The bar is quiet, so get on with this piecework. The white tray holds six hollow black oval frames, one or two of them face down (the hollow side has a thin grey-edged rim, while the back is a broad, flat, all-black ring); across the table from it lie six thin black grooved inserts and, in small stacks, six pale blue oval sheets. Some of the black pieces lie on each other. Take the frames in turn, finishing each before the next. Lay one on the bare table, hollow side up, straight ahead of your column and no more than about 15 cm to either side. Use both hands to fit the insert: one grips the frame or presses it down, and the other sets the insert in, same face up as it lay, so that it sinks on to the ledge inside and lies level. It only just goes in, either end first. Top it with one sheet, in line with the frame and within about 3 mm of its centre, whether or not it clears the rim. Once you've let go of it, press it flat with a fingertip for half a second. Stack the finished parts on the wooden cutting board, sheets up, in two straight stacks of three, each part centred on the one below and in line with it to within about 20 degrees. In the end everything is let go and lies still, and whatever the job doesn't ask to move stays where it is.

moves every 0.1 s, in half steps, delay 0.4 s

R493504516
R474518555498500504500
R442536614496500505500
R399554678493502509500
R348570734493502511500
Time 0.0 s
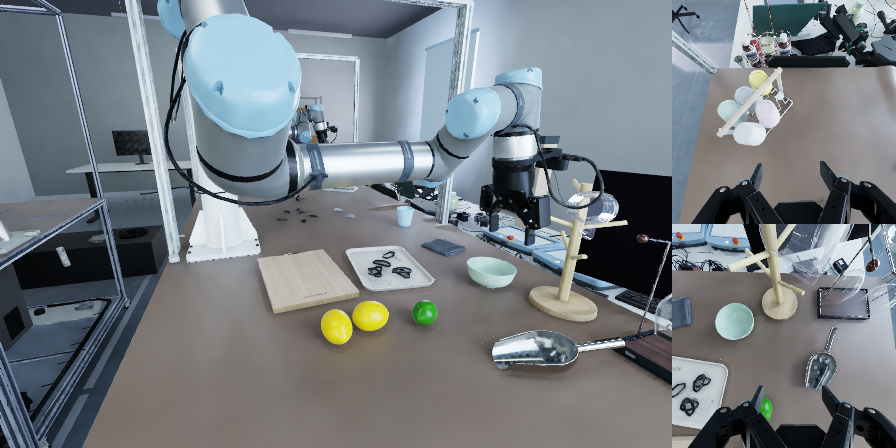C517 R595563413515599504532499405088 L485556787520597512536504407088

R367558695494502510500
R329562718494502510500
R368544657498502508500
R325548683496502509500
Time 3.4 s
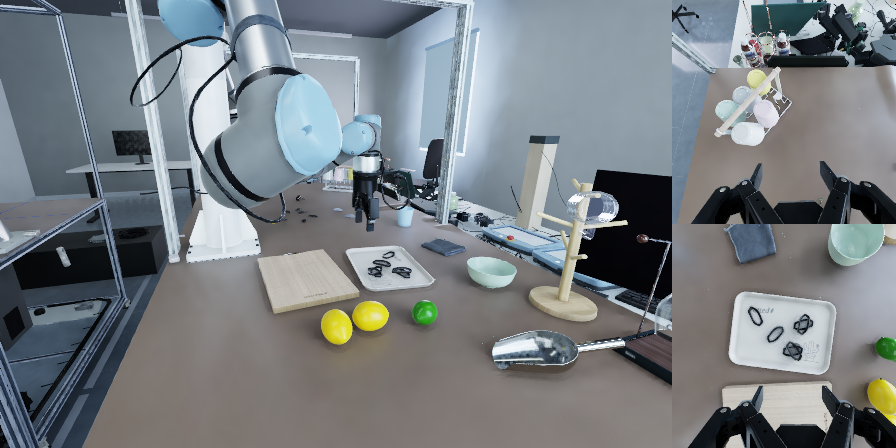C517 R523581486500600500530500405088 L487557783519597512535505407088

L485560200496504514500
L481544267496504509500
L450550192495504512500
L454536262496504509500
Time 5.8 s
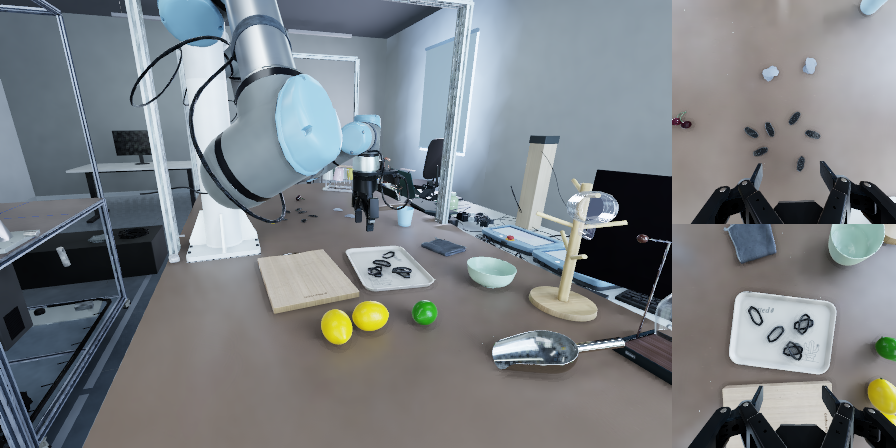C517 R523581486500600500530500405088 L456572651500600500530500404088

R502504503500504500500
R511516510500512500500
R522532522500526500500
R535554535500540500500
R545572545500554500500
R551586556500564500500
R557596561500572500500
R558598566500576500500
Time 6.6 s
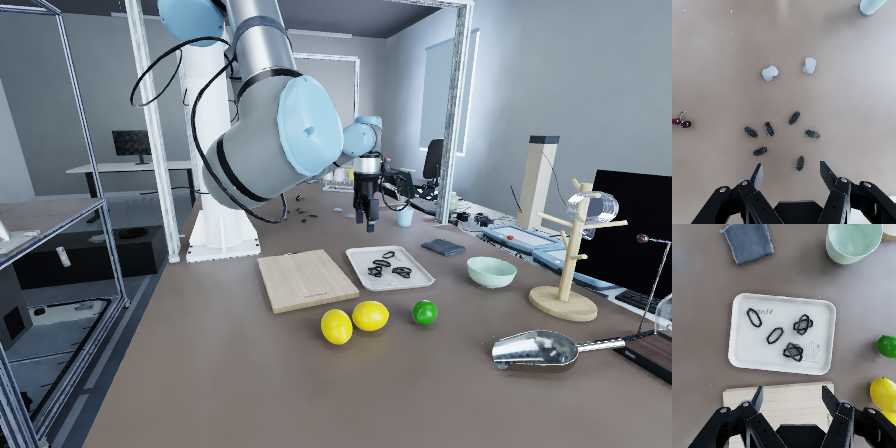C517 R524583487500600500525500403088 L456572651500600500530500404088

R557596564500574500500
R550588561500570500500
R542576552500560500500
R531558540500546500500
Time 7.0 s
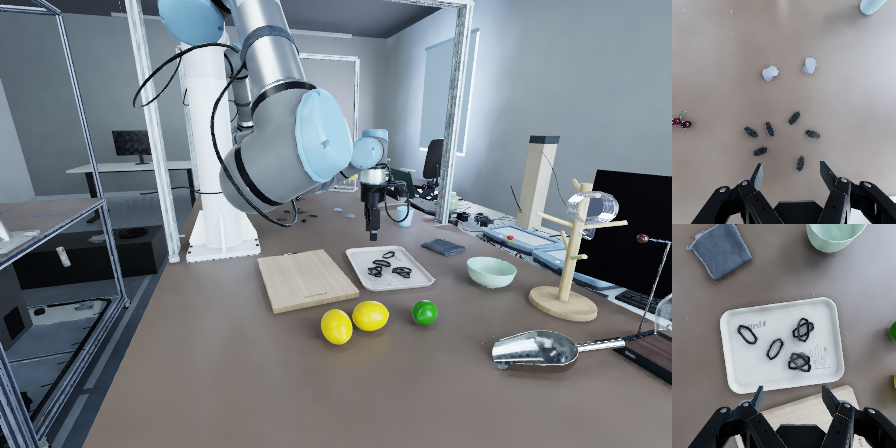C517 R530592493500600500500500400088 L456572651500600500530500404088

R518538527500530500500
R510522517500516500500
R503512510500508500500
R501506506
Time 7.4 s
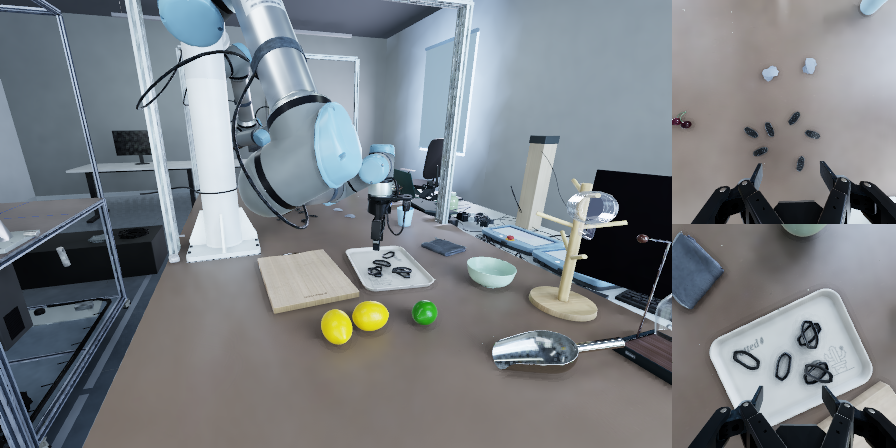C517 R537603500500600500472500404088 L456572651500600500530500404088

R499504503
R499502503
hold
hold
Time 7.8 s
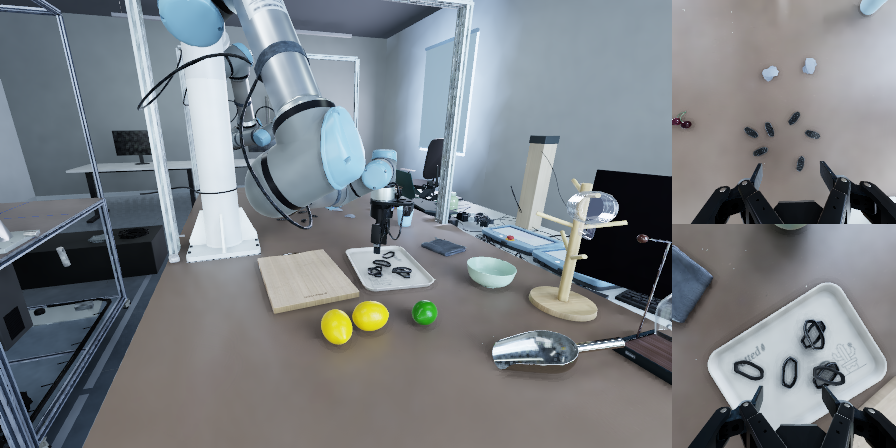C517 R539606502500600500462500407088 L456572651500600500530500404088

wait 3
R503512498500500500460
R507522496500500500460
R511532496500500500460
R513540495
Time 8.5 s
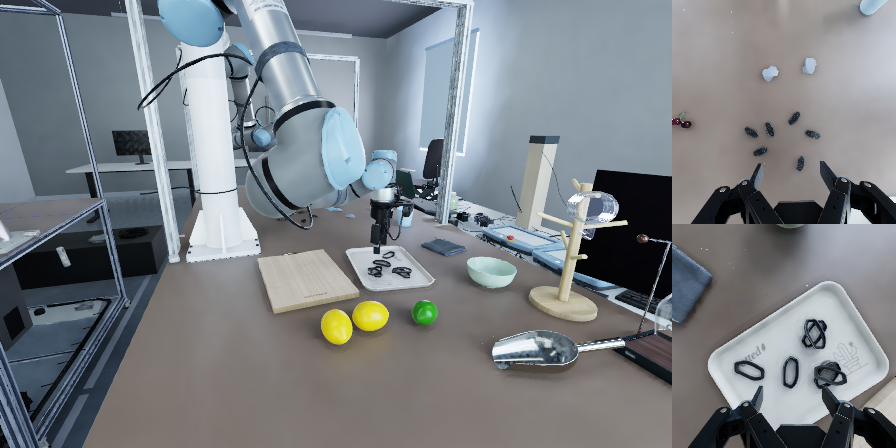C517 R539607502500600500462500407088 L456572651500600500530500404088

R511544496500500500471
R510546497500500500486
R505538497500500500494
R503530498500500500495
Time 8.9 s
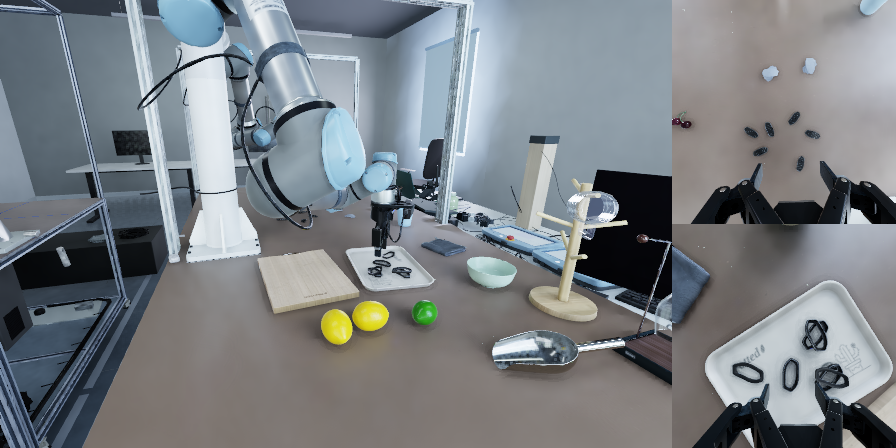C517 R539609502500600500462500407056 L456572651500600500530500404088

R502524499
R500516500
R500512500
R500508500
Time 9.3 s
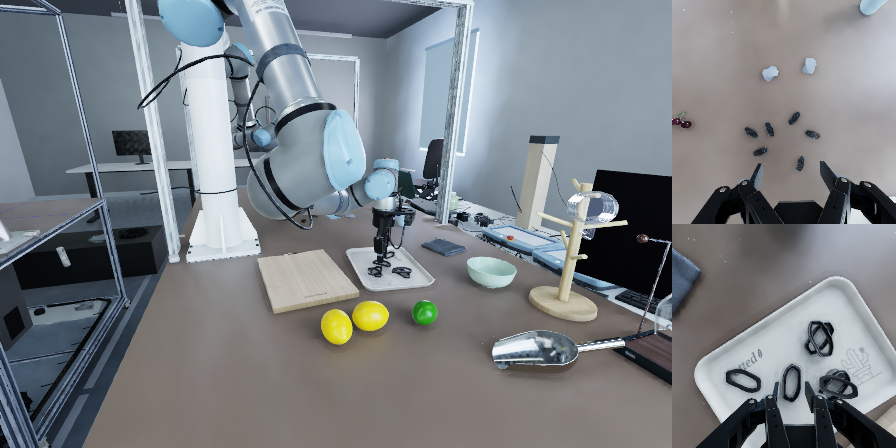C517 R540614502500600500462500407043 L456572651500600500530500404088

R500504500
R500502500500500500460
R500502500500500500460
R500500500500500500460
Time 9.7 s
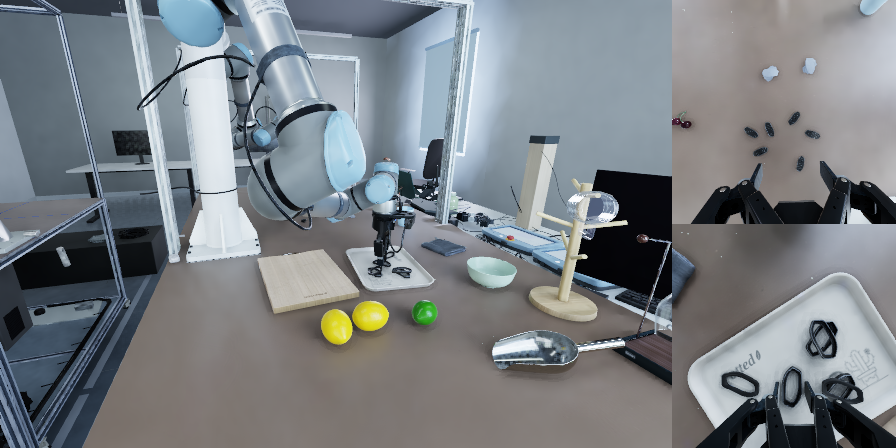C517 R541616502500600500462500407042 L456572651500600500530500404088

hold
R500500500500500500469
R500500500500500500469
R500492500500500500469
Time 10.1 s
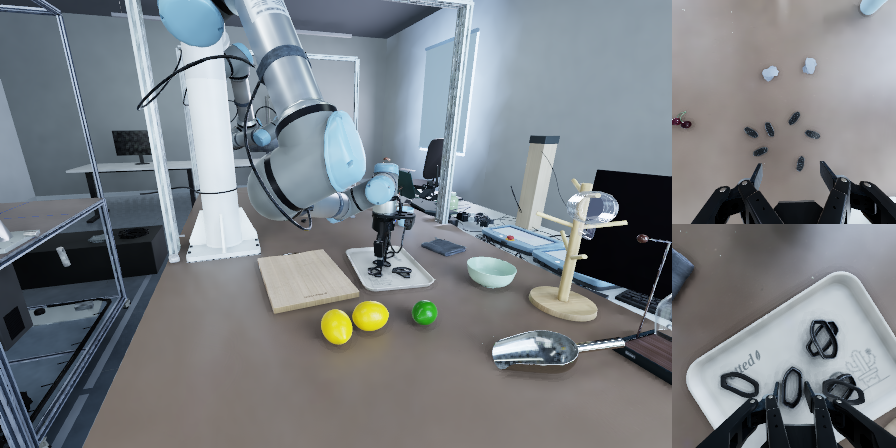C517 R540617502500600500462500407031 L456572651500600500530500404088

R500482500
R499470503
R498460504
R498454504
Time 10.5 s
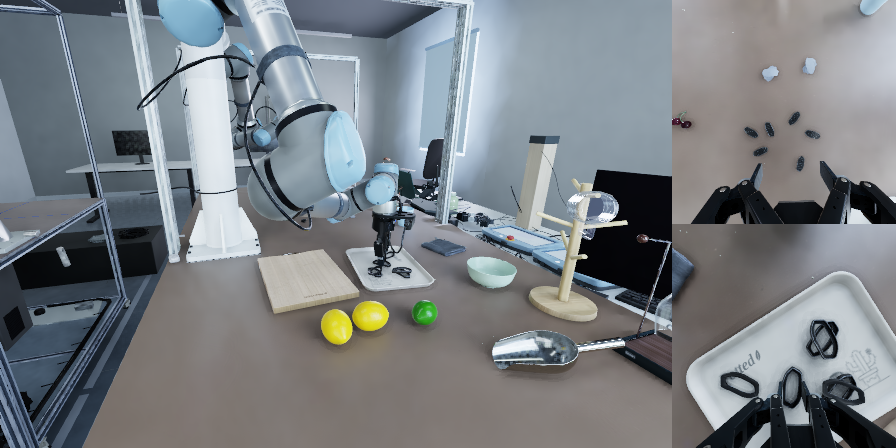C517 R540617502500600500462500407031 L456572651500600500530500404088

R497452507
R495450508
R496460505
R496458505
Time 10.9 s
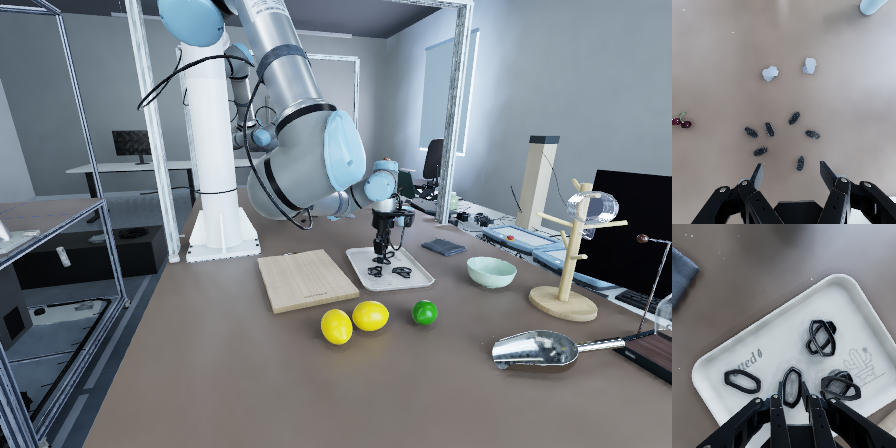C517 R540613502500600500462500407031 L456572651500600500530500404088

R496458505
R495454508
R495452508
R495450508
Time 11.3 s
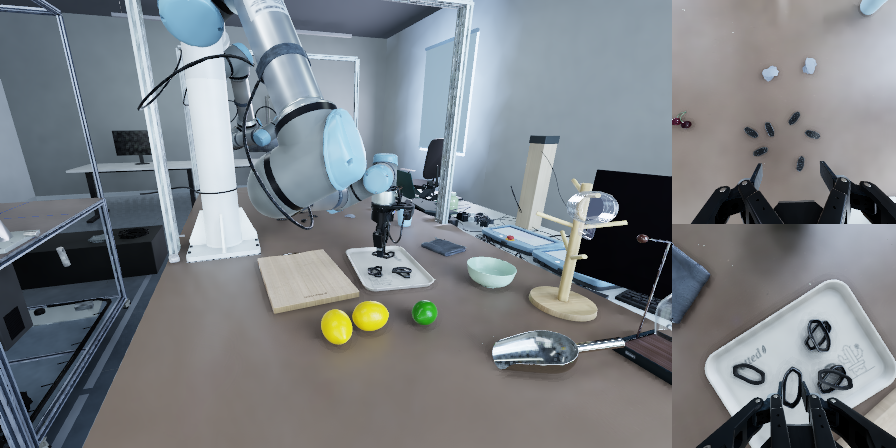C517 R540609503500600500462500407031 L456572651500600500530500404088

R497458507
R499470505
R499480503
R499488503
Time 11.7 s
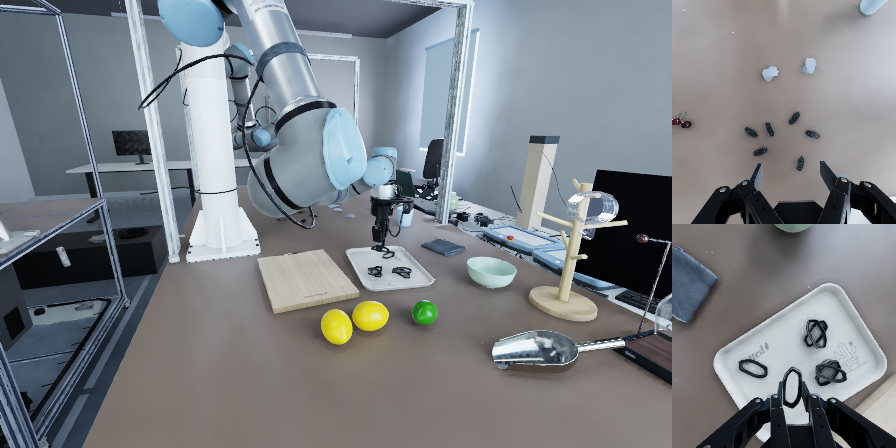C517 R539603504500600500462500407031 L456572651500600500530500404088

R501492502
R501494502
R501496502
hold
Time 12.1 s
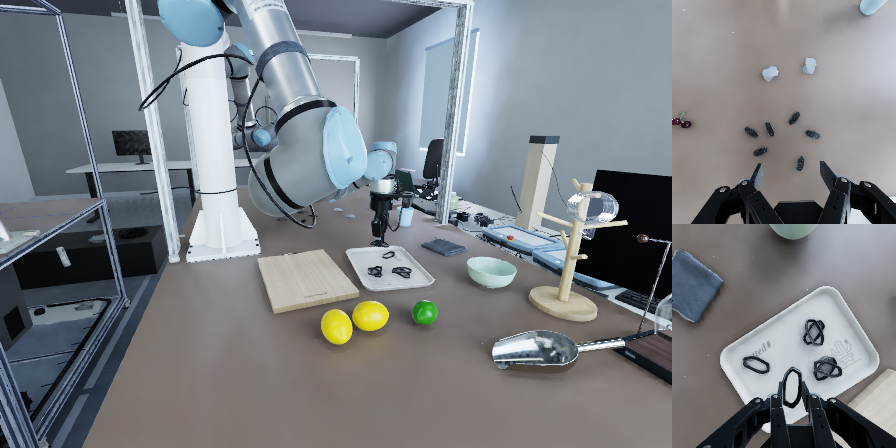C517 R538600504500600500462500407031 L456572651500600500530500404088

hold
hold
hold
hold
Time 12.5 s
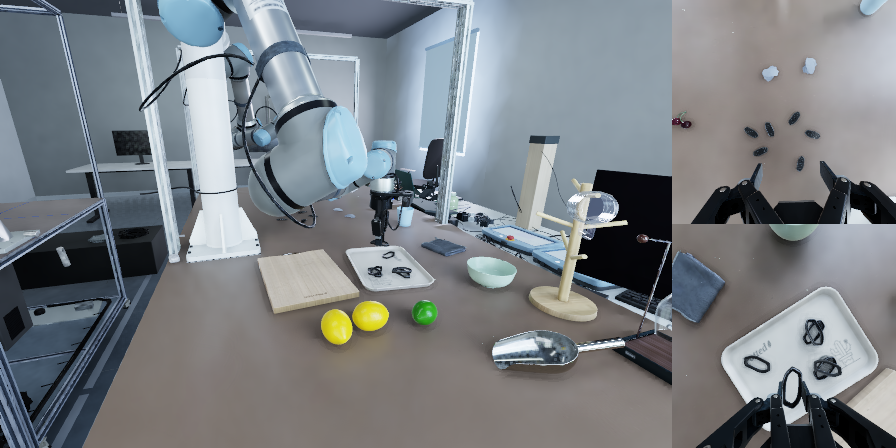C517 R538599505500600500462500407031 L456572651500600500530500404088

R494506513500494500490
R476518549500478500490
R448534605498456501490
R410552665498430501490
R370562716497408499490
R387550681497422499490
R358548703498412501490
R335544712500408500490
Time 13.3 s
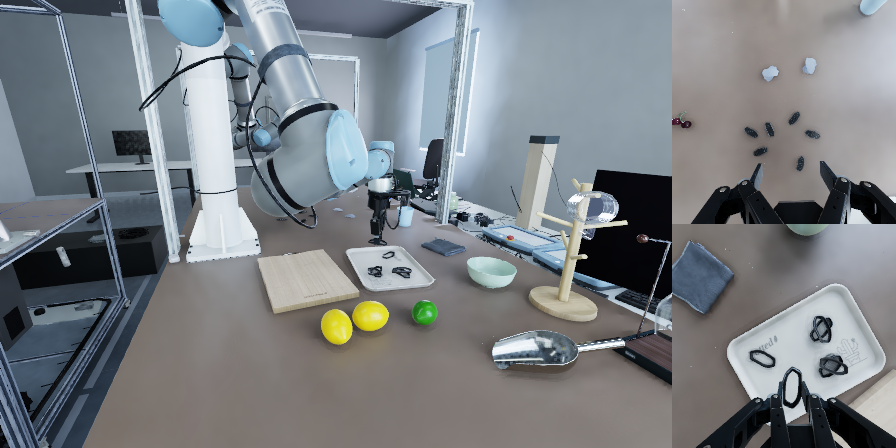C517 R536601510500600500470500405031 L456572651500600500530500404088

R363534669500428500490
R349528673500424500490
R354522654500432500490
R374516628501442502490
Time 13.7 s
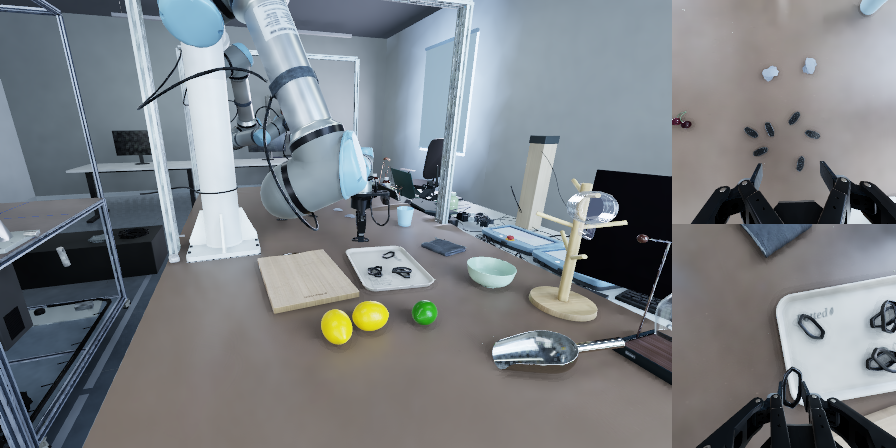C517 R522607534500600499505499400031 L456572651500600500530500404088

R407510590501458502490
R439506555500474500490
R466504529500486500490
R482504513500494500490
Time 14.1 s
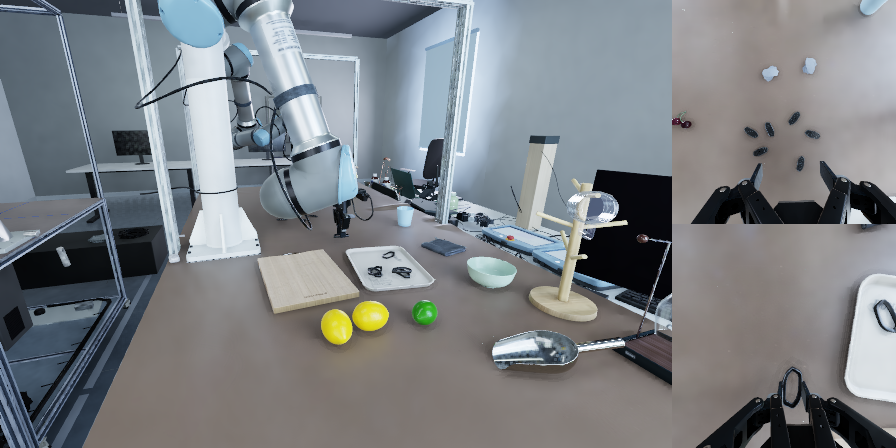C517 R504610555500600500536500407031 L456572651500600500530500404088

R491504505
R494504501
R496504500
hold
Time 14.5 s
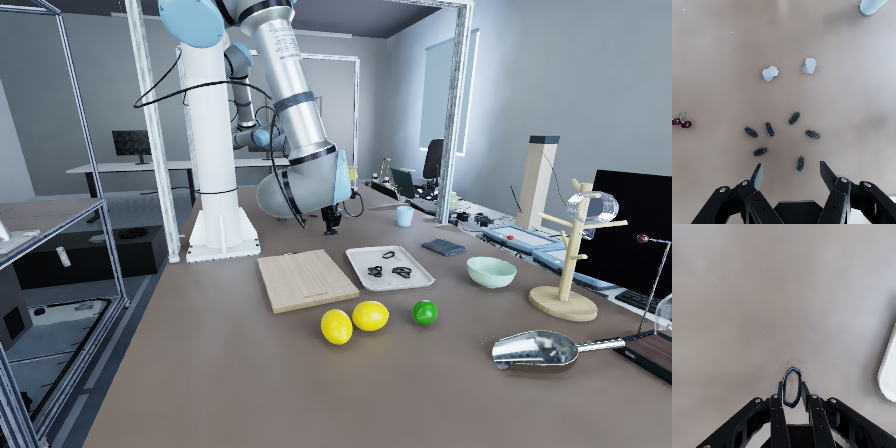C517 R496611564500600500548500413031 L456572651500600500530500404088

hold
hold
hold
hold
